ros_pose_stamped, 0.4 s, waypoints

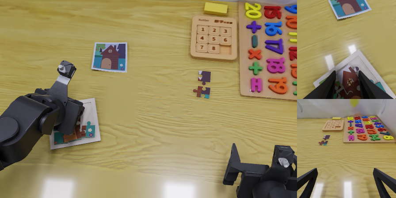R 387 -223 78, 93 1 -36, 0 -100 -3, 100. L 480 175 25, 55 -20 -81, -35 -94 0, 40. Camera 108 -27 760, 49 4 -87, 8 -100 0
right_pose: {position: {x: 0.3869, y: -0.2227, z: 0.0785}, orientation: {x: -0.825, y: 0.006, z: -0.565, w: 0.013}}
right_gripper: {position: 0.0996}
left_pose: {position: {x: 0.4805, y: 0.1749, z: 0.0248}, orientation: {x: 0.937, y: -0.168, z: 0.302, w: 0.053}}
left_gripper: {position: 0.0397}

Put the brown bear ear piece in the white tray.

right_pose: {position: {x: 0.3872, y: -0.2226, z: 0.0787}, orientation: {x: -0.824, y: 0.005, z: -0.567, w: 0.013}}
right_gripper: {position: 0.0997}
left_pose: {position: {x: 0.4844, y: 0.1810, z: 0.0226}, orientation: {x: 0.938, y: -0.160, z: 0.303, w: 0.051}}
left_gripper: {position: 0.0350}
